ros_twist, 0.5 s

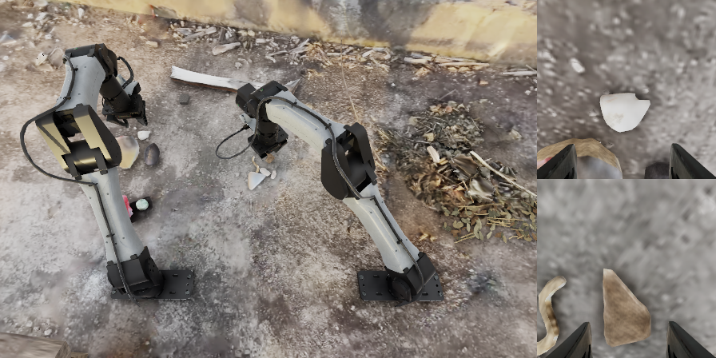R 382 19 25, 2 1 -100, 59 -80 0, 46. L 471 439 71, 4 2 -100, 9 -100 -1, 56. Camera -70 0 733, 46 2 -89, 1 -100 -2

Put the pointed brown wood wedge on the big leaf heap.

right_twist: {linear: {x: 0.000, y: 0.000, z: 0.000}, angular: {x: 0.00, y: -0.01, z: 0.01}}
right_gripper: {position: 0.030}
left_twist: {linear: {x: 0.002, y: 0.000, z: 0.027}, angular: {x: 0.01, y: -0.03, z: 0.00}}
left_gripper: {position: 0.056}
